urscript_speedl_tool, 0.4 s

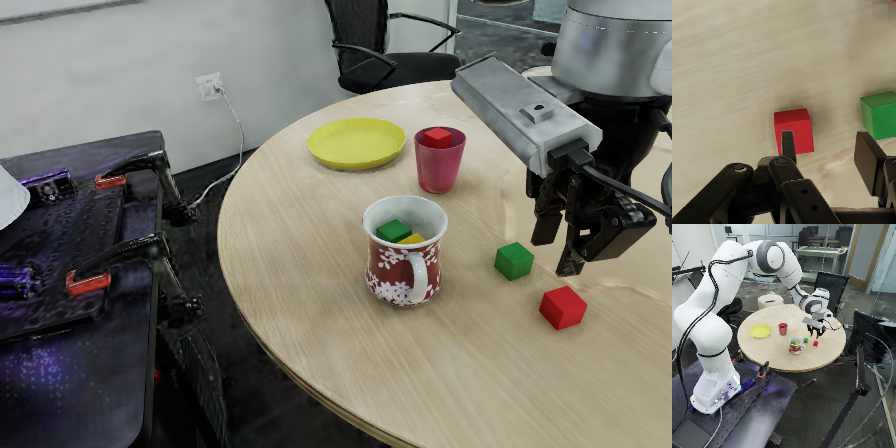R 191 287 308, -2 100 2, -14 -2 99, 42. Camera 375, -5 61 79, 100 9 0

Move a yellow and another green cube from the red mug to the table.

speedl(in_tool([0.112, 0.048, -0.051, 0.00, 0.00, 0.73]), a=5)
rq_move(131)
